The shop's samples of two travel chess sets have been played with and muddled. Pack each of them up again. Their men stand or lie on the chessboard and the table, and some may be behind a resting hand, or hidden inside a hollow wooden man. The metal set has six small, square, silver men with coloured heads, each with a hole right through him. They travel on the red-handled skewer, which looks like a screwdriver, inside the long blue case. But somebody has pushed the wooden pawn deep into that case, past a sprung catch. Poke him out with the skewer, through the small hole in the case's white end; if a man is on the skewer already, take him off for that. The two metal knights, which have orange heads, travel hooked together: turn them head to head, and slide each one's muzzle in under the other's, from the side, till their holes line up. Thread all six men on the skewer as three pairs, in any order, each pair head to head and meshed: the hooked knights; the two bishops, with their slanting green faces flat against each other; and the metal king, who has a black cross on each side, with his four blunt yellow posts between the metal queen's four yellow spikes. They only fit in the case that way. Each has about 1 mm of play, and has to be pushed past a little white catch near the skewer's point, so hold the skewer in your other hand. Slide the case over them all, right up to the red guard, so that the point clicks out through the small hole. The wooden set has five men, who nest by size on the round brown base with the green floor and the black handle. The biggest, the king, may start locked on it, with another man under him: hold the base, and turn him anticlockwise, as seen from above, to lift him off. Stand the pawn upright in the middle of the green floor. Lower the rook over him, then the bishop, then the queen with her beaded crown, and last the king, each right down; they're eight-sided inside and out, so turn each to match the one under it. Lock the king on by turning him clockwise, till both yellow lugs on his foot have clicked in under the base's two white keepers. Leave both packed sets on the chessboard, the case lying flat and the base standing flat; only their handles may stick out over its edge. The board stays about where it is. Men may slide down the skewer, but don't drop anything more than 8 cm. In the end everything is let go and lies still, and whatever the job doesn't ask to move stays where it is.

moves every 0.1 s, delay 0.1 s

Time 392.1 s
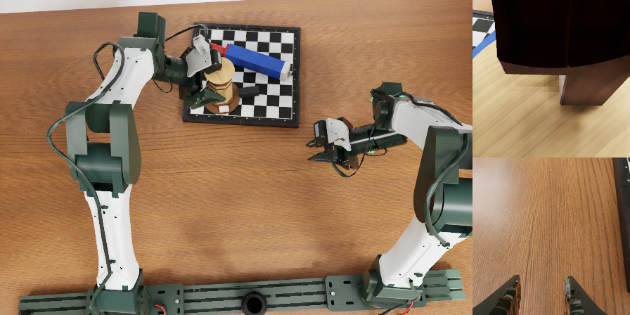C571 R534712322418557497495498600031 L486706365582556509512500401093

L501492501
L500492501
L498482502504500499500
L496471505507500499500
L489469502506500500500
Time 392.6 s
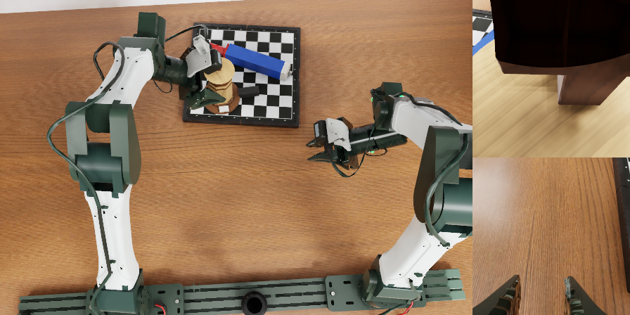C571 R534712322418557497495498600031 L486706365582556508512498401093

L484466500506500499500
L474462502508501498500
L470458504510501498500
L472457506512501497500
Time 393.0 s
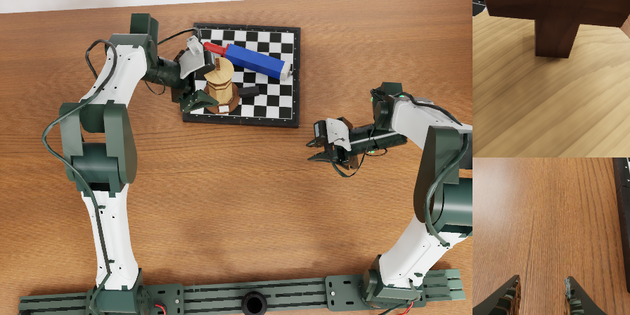C571 R534712322418557497495498600031 L479704362581559506513492401093

L477461505512502497500
L483463504511502497500
L487465505511502497500
L489469505510502497500
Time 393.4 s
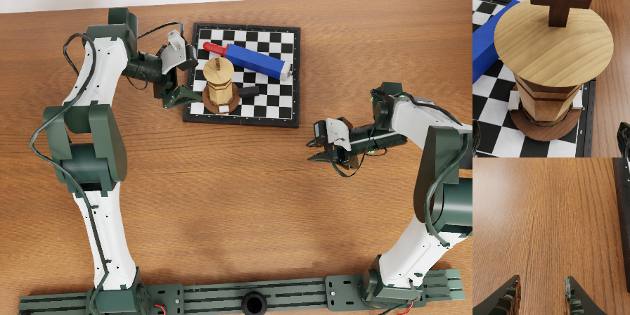C571 R534712322418557497495498600031 L472700362580559507513494401093

L490471505509502497500
L491474505508501496500
L491478504507501496500
L491481503506501496500
